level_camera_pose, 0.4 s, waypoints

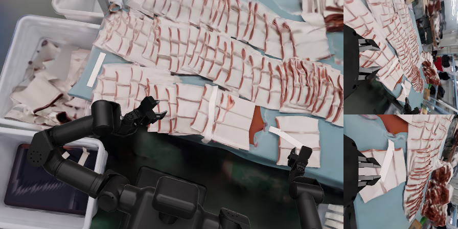R 675 1344 100, 42 68 60, 90 -23 -37, 24. L -47 1096 275, 62 65 45, 59 -1 -81, 49. Camera 1454, 0 98 22, 100 0 0
R669836275542568560590477463024 L488774319562565545559499419049

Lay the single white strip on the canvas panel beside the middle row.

R681843266535572560582507443023 L488774319562565545559499419050
